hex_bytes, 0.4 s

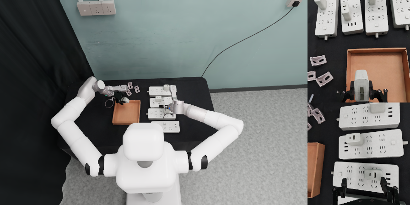R 75 1179 661, -25 83 50, 97 25 7, 69. L -236 1169 716, 54 83 12, 2 13 -99, 28. Camera 1317, -1 86 51, 100 1 0

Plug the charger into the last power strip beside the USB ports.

8D46FF704B987EC8A2010A4784A7CF922B8383DFFF
